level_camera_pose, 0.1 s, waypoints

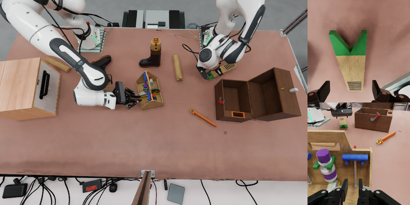R -93 797 298, 82 54 18, 22 0 -98, 24. L 468 859 556, 56 78 27, -43 0 90, 78. Camera 936, 0 95 32, 100 0 0
R477699325582554518522500402024 L617715389556578527457500590078

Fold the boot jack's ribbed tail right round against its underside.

L619717390556578528456500590077
